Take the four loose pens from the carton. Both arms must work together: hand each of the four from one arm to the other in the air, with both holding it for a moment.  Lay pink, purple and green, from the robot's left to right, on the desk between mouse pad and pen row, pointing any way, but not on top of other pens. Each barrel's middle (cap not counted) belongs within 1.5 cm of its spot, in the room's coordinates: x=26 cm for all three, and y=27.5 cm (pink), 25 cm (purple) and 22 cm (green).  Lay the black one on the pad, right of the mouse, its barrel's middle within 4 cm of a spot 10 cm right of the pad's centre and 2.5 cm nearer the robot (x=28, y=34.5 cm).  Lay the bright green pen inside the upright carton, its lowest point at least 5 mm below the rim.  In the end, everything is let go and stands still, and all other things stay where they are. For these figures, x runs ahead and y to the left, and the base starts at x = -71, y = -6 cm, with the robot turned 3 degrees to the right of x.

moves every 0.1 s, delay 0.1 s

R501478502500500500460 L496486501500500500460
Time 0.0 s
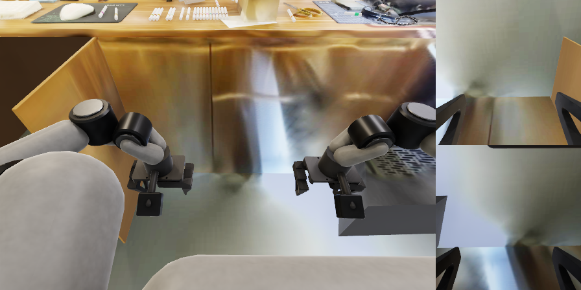C545 R559611324498600501400498500089e620552264 L468610324499600501400499500090e409551263

R503456504499500500460 L492470504500500500460
R507441509501500498460e506440509 L489461507501500500460e494449503
R508442510502500498461e502440506 L489460507501500500470e497446501
R507442509501501499477 L487460506501500500485
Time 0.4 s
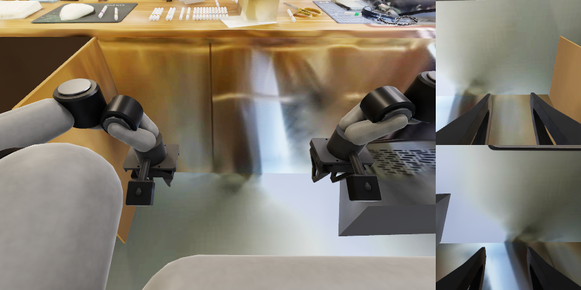C545 R559594324497600500400497499032e621540266 L466600324499600499400499500033e408540264

R507442510501501499492 L488460508
R506444507 L489462506
R506444507e493463500 L489462506
R506444508e487451497 L488461506
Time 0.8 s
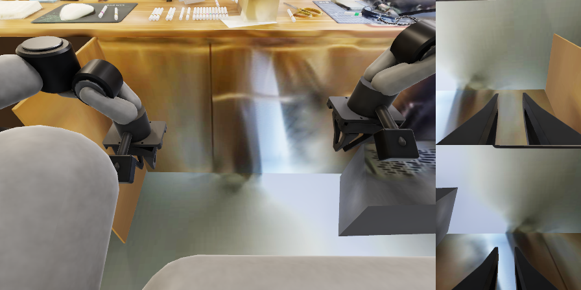C545 R560572327498600499400498499015e620524266 L461586325500600499400500500023e408525263

R506439510 L488461506
R504433512504500499500 L488461506
R502433511504500499500 L489462506
R502431510504499498500e452435489 L490462505e506481498
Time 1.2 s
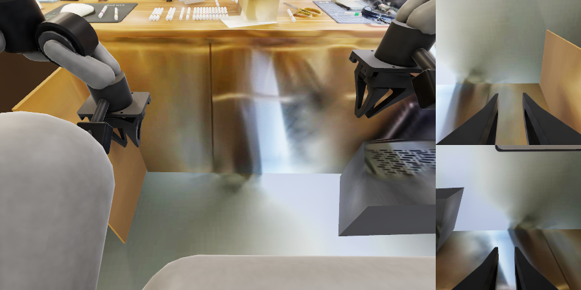C545 R563553329498600497400498501015e612505265 L456571327500600500400500500023e410517261

R502425511504499498500e436430489 L491462505e511474497
R502420511505499498500e409426491 L491457508
R504414512506500496500e406427493 L493451510504501500500
R504428512509501495500e432442496 L498465509504501501500
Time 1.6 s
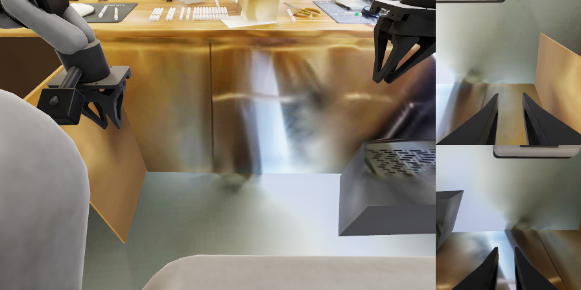C545 R564537330495600492400495500015e596486263 L450559328500600497400500499023e413508260

R502423514513502494500e456450491 L499464507503501500500
R495448508506498498500 L501478503
R497460504503499499500 L496472503
R507477502496500499500 L497479502e504465501
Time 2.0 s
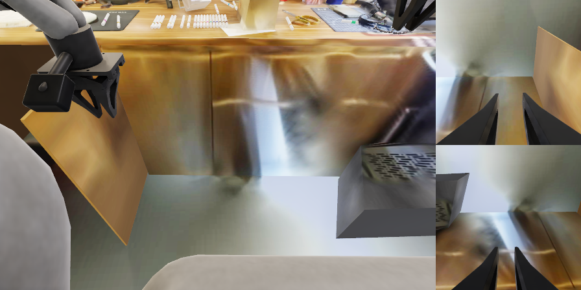C545 R561520328499600503400499501015e578475256 L447555326500600499400500500023e413503256

R505464503502502500500 L495472503e506462501
R503469503501500500500 L498475504
R504480503497499500500 L501479505
R505470504500501500500 L498476503
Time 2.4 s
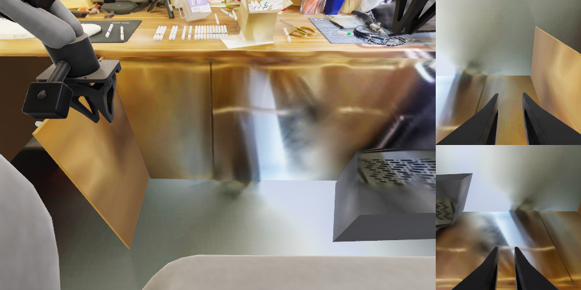C545 R564525334500600503400500501015e580480262 L447563332500600500400500500023e416507261

R506474503497500500500 L497481501
R504460504503501499500 L495471504
R503469503501500499500 L497479502
R504480502497499500500 L499486502e500470502
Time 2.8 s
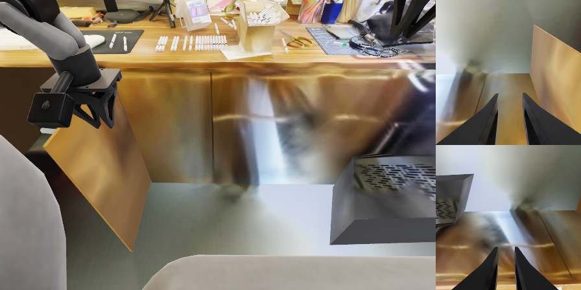C545 R564526332500600502400499502015e579480260 L444566329500600500400500500023e414508259

R504470503500500500500 L497480502e502468502
R505475503497499500500 L499478503
R504462503502501499500 L496465507
R505469503500500499500 L498477503
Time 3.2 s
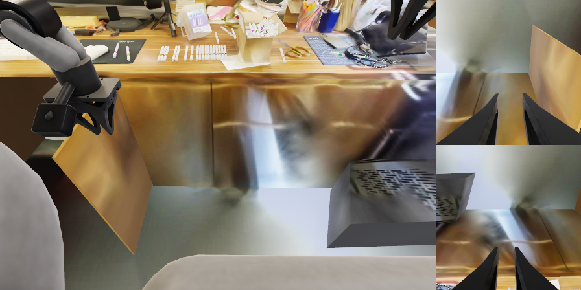C545 R565527334500600502400500501015e581481262 L443570329500600499400500500023e415508259

R506481502497499500500 L499487502
R503469503500500500500 L496480502
R506475502497500500500 L498480502
R504481502 L499484503
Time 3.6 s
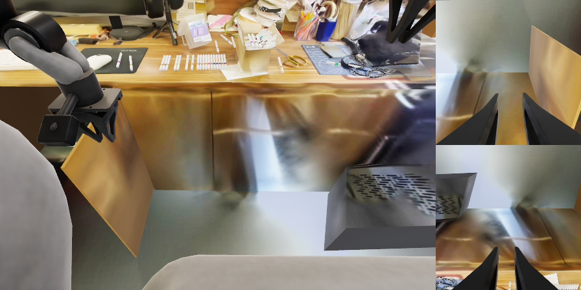C544 R568528337500600501400500501015e583481266 L444575332500600499400500500023e416510263

R502490501 L500493501
R505498499e501497500 L502496500e499498501
R503499499e500502497 L501497502e500503500
R502500500e499503497
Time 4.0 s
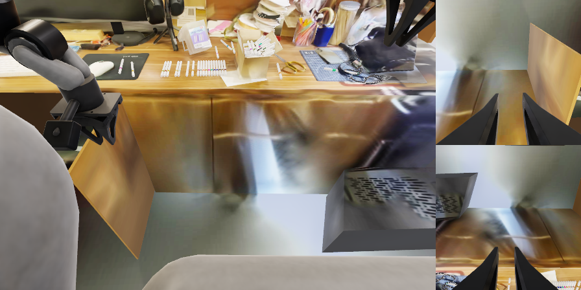C546 R568533334500600500400500501015e583485263 L443581330499600500400499501023e415515260

R502500500 L502499500
R502499500 L502499501
hold
hold
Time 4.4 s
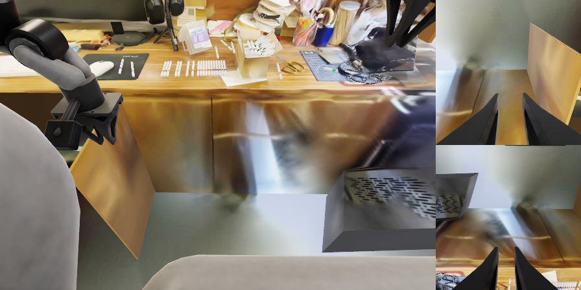C546 R568533333500600500400500501015e583485263 L443581330500600499400500501023e415515260

hold
hold
hold
hold
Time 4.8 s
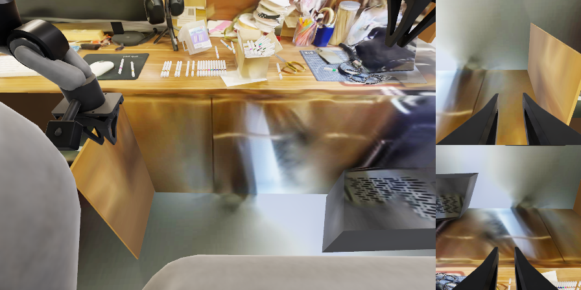C546 R569533333500600500400500501015e583485263 L444581330500600499400500501023e415515261

B505500499
B510501499
B515501499
B518501500
B519502500
B519502500
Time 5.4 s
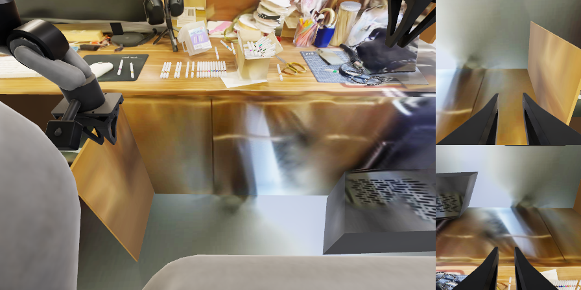C545 R566532337500600500400500500015e581483266 L441580332500600500400500500023e413513263

B519502500
B519502500
B519503499
B519503499
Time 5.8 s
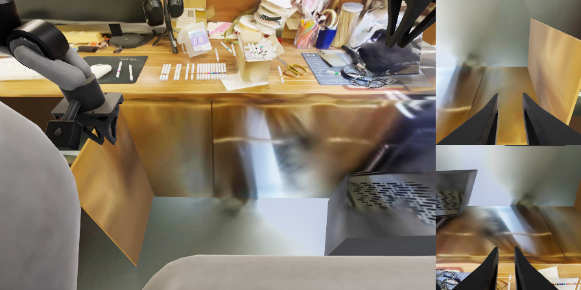C545 R563533337500600500400500499015e579485267 L438581331500600500400500499023e411515261

B519503500
B519503500
B519502500
B519502499
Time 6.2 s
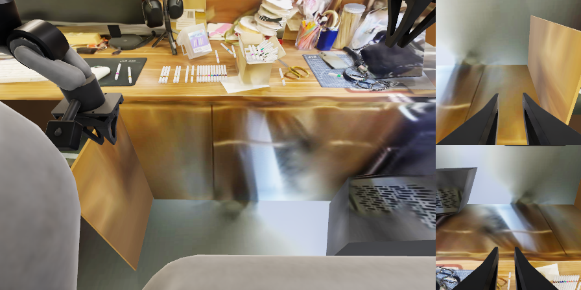C545 R567532335500600500400500500015e583484264 L442580330500600500400500500023e414514260

B519502499
B519503500
B519503500
B519503500
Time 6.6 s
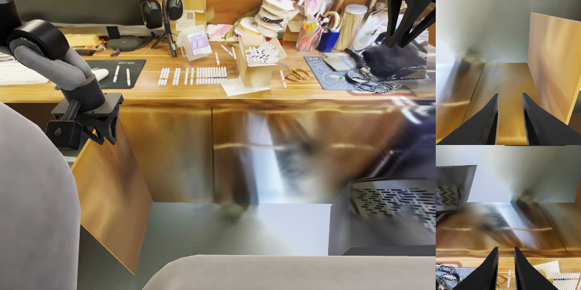C546 R563531335500600500400500500015e579483264 L438579330500600500400500500023e410513261

B519503500
B519502499
B519502499
B519502500
